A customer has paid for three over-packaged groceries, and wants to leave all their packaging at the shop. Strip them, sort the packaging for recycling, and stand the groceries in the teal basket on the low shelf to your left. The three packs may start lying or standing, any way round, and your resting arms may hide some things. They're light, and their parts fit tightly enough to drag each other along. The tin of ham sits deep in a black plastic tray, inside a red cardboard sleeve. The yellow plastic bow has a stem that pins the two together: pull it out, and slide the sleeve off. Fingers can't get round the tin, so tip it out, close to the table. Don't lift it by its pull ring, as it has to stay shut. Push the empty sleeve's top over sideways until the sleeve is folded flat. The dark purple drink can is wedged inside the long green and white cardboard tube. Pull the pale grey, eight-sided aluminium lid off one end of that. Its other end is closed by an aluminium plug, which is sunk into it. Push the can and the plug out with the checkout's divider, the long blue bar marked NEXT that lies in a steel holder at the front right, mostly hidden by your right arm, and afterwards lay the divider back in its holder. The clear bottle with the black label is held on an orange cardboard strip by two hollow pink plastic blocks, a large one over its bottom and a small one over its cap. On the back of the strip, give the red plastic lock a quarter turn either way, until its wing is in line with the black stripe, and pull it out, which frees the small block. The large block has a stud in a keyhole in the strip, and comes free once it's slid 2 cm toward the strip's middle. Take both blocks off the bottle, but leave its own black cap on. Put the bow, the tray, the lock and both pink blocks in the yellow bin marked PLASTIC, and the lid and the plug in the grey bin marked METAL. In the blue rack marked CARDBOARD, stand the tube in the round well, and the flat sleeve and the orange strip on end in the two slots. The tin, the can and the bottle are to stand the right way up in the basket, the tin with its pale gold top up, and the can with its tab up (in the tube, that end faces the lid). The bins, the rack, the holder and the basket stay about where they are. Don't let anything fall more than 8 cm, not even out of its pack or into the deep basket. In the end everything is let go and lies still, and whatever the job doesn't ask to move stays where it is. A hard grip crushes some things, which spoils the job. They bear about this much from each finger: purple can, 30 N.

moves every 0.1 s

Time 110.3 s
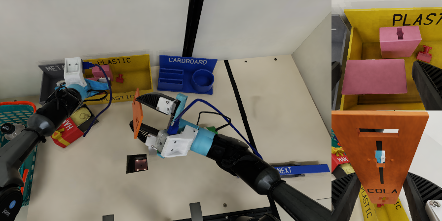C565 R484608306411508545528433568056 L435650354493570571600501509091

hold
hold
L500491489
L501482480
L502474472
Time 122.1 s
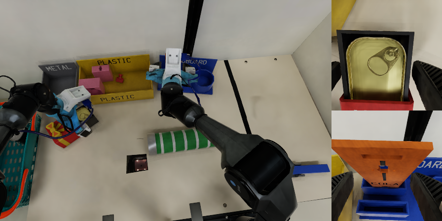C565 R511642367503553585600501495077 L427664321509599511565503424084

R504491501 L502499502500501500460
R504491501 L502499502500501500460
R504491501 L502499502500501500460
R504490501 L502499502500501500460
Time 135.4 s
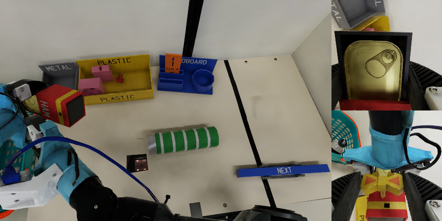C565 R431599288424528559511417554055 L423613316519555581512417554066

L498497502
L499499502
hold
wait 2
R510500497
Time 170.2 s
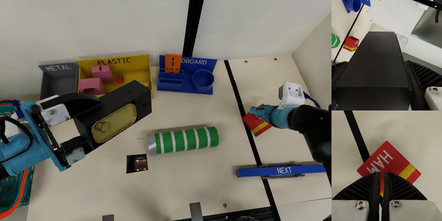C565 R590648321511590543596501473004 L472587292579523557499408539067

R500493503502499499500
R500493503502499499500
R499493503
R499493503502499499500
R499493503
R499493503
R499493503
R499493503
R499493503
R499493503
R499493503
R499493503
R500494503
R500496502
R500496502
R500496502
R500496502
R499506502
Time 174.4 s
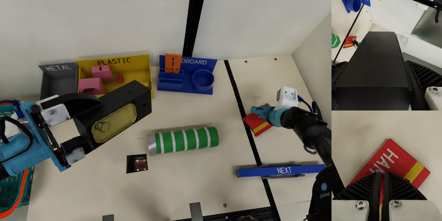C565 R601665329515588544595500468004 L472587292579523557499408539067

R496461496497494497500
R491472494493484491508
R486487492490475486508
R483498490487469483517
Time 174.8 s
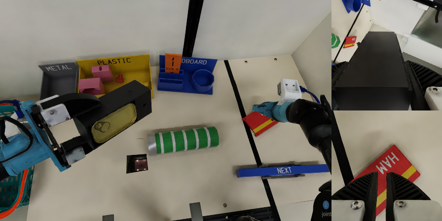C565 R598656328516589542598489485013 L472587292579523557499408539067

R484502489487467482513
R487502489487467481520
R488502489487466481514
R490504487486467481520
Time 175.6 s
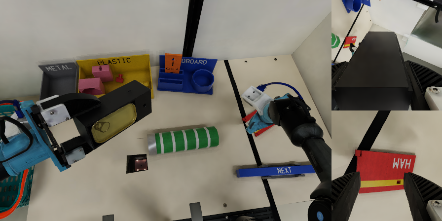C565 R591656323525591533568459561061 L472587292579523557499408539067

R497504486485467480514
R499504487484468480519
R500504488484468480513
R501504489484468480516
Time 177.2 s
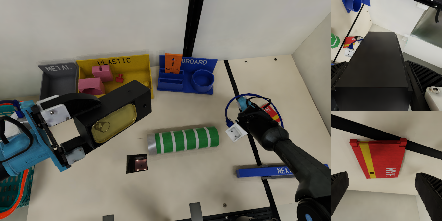C565 R590658321550580532450497586091 L472587292579523557499408539067

R502506496497499499500
R502506496497500499500
R501506496
R501506496
R501505496
R501505496
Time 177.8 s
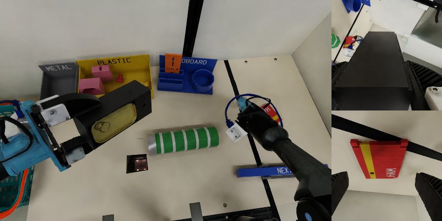C565 R590658321550580532449498586091 L472587292579523557499408539067

R501505496
R502504496
R502504496
R502504496
R501504496
R501504497
R502504496
R502504496
R502503496
R501503496
R501503497
R501504496
R502503496
R502503496
R502503496
R501503497
R508511500
R515519503
R519525507498500499500
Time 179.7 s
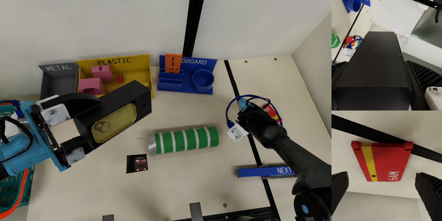C565 R593661321551581530449500586091 L472587292579523557499408539067

R520528508
R518526508498500499500
R516524507
R511515504
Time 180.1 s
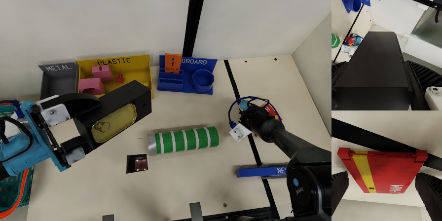C565 R598669324551581529449502586091 L472587292579523557499408539067

R506507503
R503505501500500500460
R503505500499501500460
R503505499499501500460
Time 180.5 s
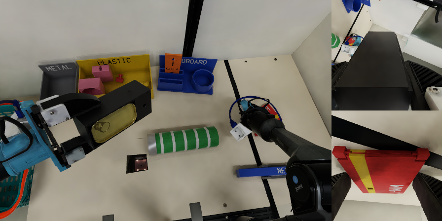C565 R598670325551581530449501586084 L472587292579523557499408539067

R503505499499501500460
R502505499499501500460
R502495499
R502485500
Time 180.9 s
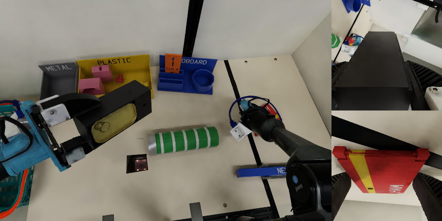C565 R598670325551581529448501586084 L472587292579523557499408539067

R502473500
R503463501
R503464501501501500490
R503470500
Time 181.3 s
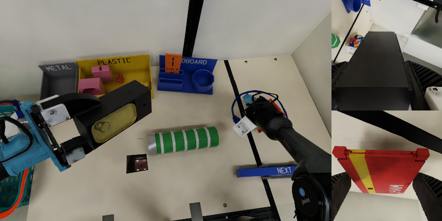C565 R598661326550581529448501585084 L472587292579523557499408539067

R503482499
R504489498
R504493499
R504494499
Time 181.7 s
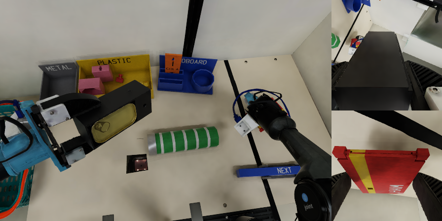C565 R597659325550582529448502585084 L472587292579523557499408539067

R504494500
R504494500
R504494500
R504494500
R504494500
R503494500
R502496500
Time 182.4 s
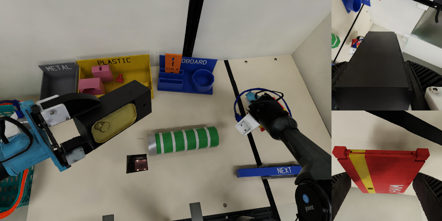C565 R598657325551581529449501586084 L472587292579523557499408539067

R501498500
hold
hold
R495495507506504502490 L499501501
R489490515511508504490 L498502502500499500490
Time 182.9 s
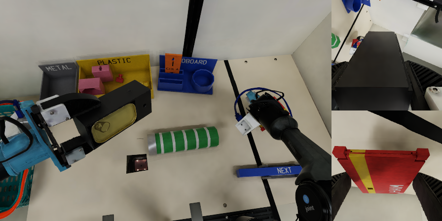C565 R598657326551581530451499587084 L472587292579523557499408539067

R477483526520514508490 L496503502500498501490
R468477535526517512490 L494504503
R463476538529520515490 L493506504500497502490
R461476537529521516490 L493507504500497503490
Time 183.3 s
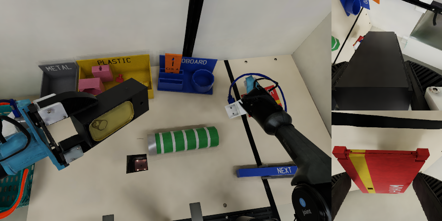C565 R589649337548577542472468591084 L470587293577523559498408539067

R459478534528521518490 L493508503499497503490
R458480532527520520490 L492509503499497503490
R457482529526520522490 L492510503499497503490
R455483527525520523490 L491510503499496503490
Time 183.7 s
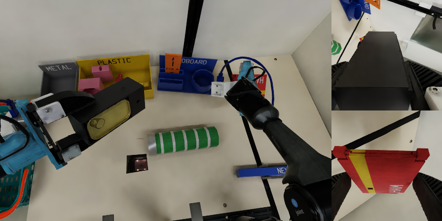C565 R575641347542573554503439579084 L468588294575525561499408538067

R453484525524520525490 L492510503499497503490
R453484523523519526490 L492510503499497503490
R452485520521519527490 L492509502499497503490
R452485519520519528490 L492510502499497503490
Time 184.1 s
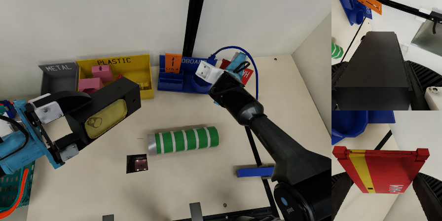C565 R560636354536569563539428557084 L466590295573527563500408539067

R451487516519518529490 L491510502500497503490
R450488515519518530490 L491510503500497503490
R448489513517517531490 L491509503499497504490
R447490511516517532490 L492508503499497504490
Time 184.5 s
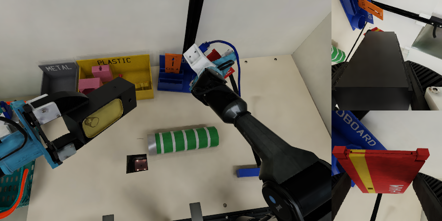C565 R544631358527566570572437531084 L464592296570528565501408538067

R446491509515516533490 L492508502499497503490
R446492507514516534490 L491507502499496503490
R444495506513515534490 L491508503499496503490
R441496506512514535490 L491509503499496503490
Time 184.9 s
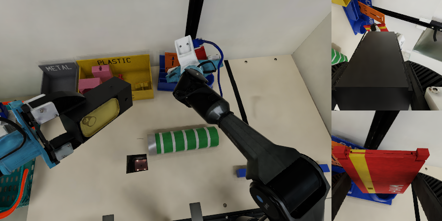C565 R528629360518563575594466506084 L462592297568530567503408538067

R445502505510511532490 L491510503499496503490
R449506504508508528490 L491509502499497503490
R461511503506505520490 L492509501499497502490
R471514503505503514490 L493508501499498502490
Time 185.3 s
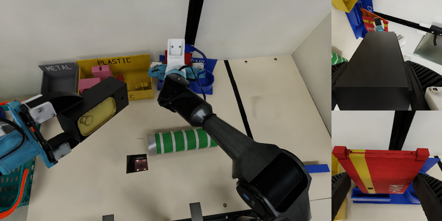C565 R514631361510561579599494492084 L459594298565531569503408538067

R481516502503501508490 L495507501
R487519501502499504490 L497506500
R491516500 L498506500
R493512499 L499505500
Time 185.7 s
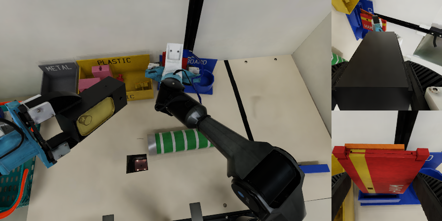C565 R512635361509560580599499489084 L459594298564531570503408538067

R493507499500497500490 L499505500
R493505500500497500490 L499505500
R493504500501497499490 L499505500
R492504499501497499490 L499505500
R493504499500497500490 L499505500
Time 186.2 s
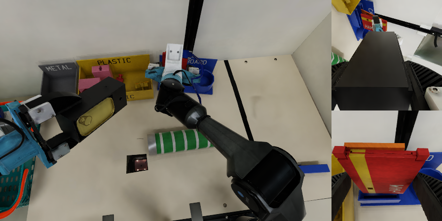C565 R512635361509559580599500489084 L459594298564532570504408539067

R493505499500497500490 L499504500
R493505499500497499490 L499503500
R493505499 L499502500
R493505499
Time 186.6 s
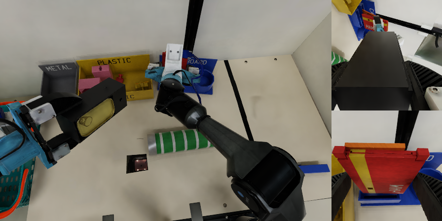C565 R512635361509559580599500489084 L459595298564532570504408539067

R493505499
R493505499
R493505499
R493505499
R494505499
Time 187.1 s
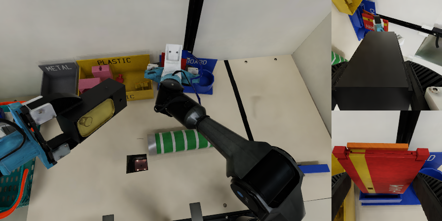C565 R511635361508559580600499490084 L458595298564532570504408539067

R496504499
R498502500
hold
hold
R499503500
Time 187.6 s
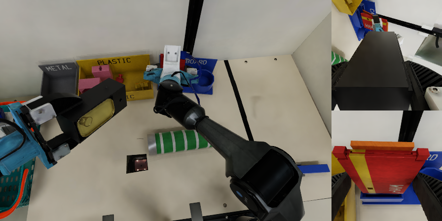C565 R511636361508559580600499491084 L458595298564532570504408539067

R498506499
R498508499
R498509499
R498508500
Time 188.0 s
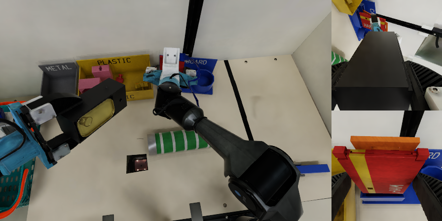C565 R510638361508559580600499492084 L458595298564532570504408539067

R499508500
R499508500
R500509500
R500508500
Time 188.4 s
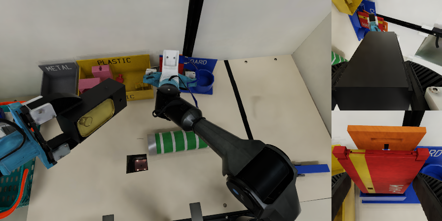C565 R510641361507559580600499492084 L458595298564532570504408539067

R500508500
R500508500
R501508500
R501509500
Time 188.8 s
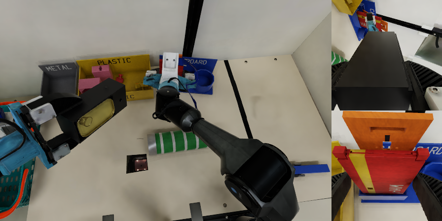C565 R510643361507559580600499492084 L458595298564532570504408539067

R501509500
R501509500
R501509500
R501509500
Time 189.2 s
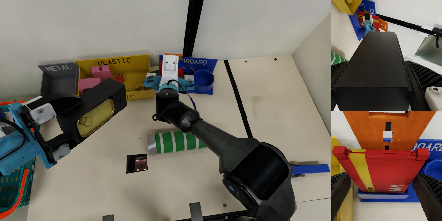C565 R510646361507559580600499492084 L458595298564532570504408539067

R502508500
R502509500
R502509500
R501509500
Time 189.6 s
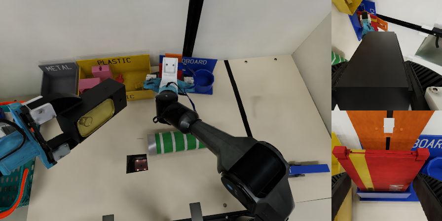C565 R509648361507559581600499492084 L458595298564532570504408539067

R501509500
R501509500
R501508500
R501506500
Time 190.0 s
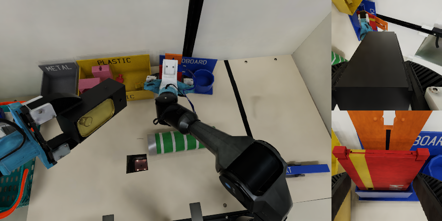C565 R509650361507558581600499492084 L458595298564532570504408539067

R501505500
R501505499
R501505499
R501505499
R501505499
R501505499
R501505499
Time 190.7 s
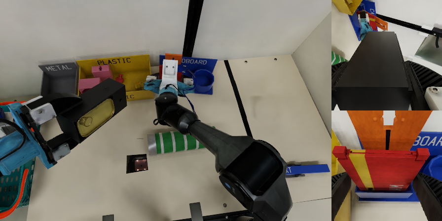C565 R510651361507558581600499492084 L458595298564532570504408539067

R501505499
R501504499
R501504499
R501504499
R500504499
R500504499
R501504499
R501504499
R500504499
R500504499
R501504499
R501504499
R501504499
R501504499
R500504499
R500504499
R500504499
R501504499499500500514
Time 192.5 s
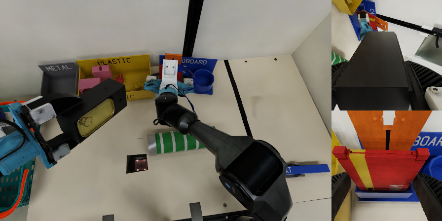C565 R510651361507558581600499492084 L458595298564532570504408539067

R501504499499500500509
R501504499499500500507
hold
R501497500
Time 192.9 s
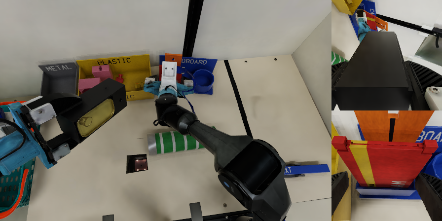C565 R509653360505559580600499494091 L458595298564532570504408539067

R501496501
R501489491
R500483482
R501481482 L497505503498498500490
R502480486 L495510505496495500490
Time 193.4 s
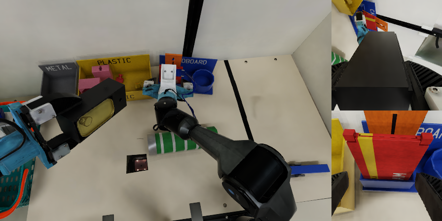C565 R508651356504560580600499495091 L458595298564533570504408539067

R504485493501503500500 L484529514490487501490
R506489497501503499500 L475546521485480501490
R507491499501503499500 L465559525483473501490
R506491500 L458567527482469502490
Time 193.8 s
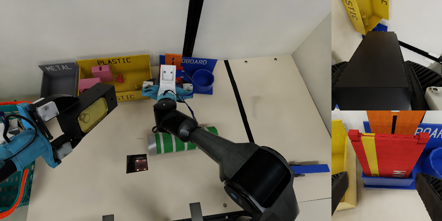C565 R507650355505560580600500494091 L450609303546545577495415552067

R506491500 L455561525487468503490
R506491500 L455552522492468504490
R506491500 L466542516497474504490
R506491500 L476536511500479503490
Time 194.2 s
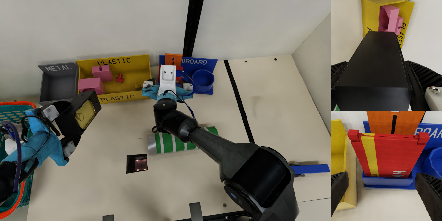C565 R508650355505560580600500494091 L438628308518555582479421558067

R506491500 L476513516511481504490
R505492500 L472492522521480506490
R503494500 L483481521525486506490
R500497500 L497479516526492506490
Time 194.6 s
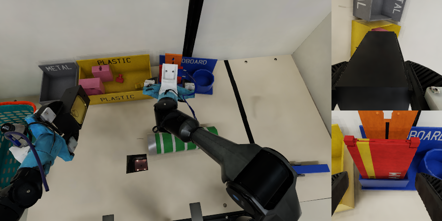C565 R509648355507559580600499492091 L432630313500541591473412540067

R500498501 L516503505519502504490
L528527497512508503490
L526540491503509502490
R499498500 L522542488498509501490
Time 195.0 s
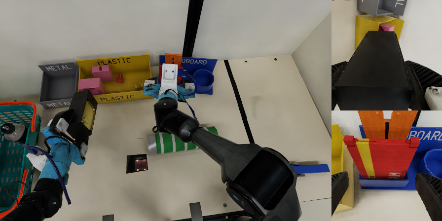C565 R509648355507559580600499492091 L437641310502536593477409535067

R499498501 L514529492498507502490
L510517496500506504490
R500498501 L508506501501508512490
R499498501 L507501503502510519490
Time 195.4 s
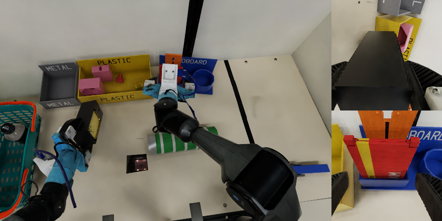C565 R509648355507559580600499492091 L438649308504541591484410541067

R499498501 L506500504502512525490
R499498501 L506500505502513528490
R499498501 L505497505503513528490
R499498501 L505494506504513528490
